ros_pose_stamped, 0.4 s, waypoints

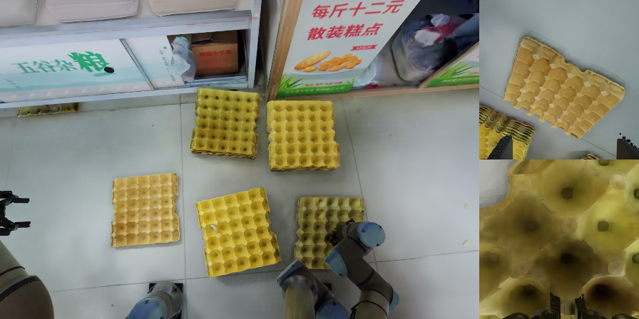R 274 -402 42, 0 0 -100, -65 76 0, 13. L 339 693 304, 6 -65 -76, 85 44 -30, 87. Camera 294 -2 1177, 25 0 -97, 0 -100 0
right_pose: {position: {x: 0.2740, y: -0.4020, z: 0.0419}, orientation: {x: 0.349, y: -0.937, z: 0.002, w: 0.000}}
right_gripper: {position: 0.0134}
left_pose: {position: {x: 0.3391, y: 0.6926, z: 0.3045}, orientation: {x: 0.445, y: 0.825, z: -0.289, w: 0.194}}
left_gripper: {position: 0.0869}

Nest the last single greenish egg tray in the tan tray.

right_pose: {position: {x: 0.2781, y: -0.4035, z: 0.0984}, orientation: {x: 0.349, y: -0.937, z: 0.004, w: -0.001}}
right_gripper: {position: 0.0001}
left_pose: {position: {x: 0.3392, y: 0.6927, z: 0.3044}, orientation: {x: 0.445, y: 0.825, z: -0.289, w: 0.195}}
left_gripper: {position: 0.0872}
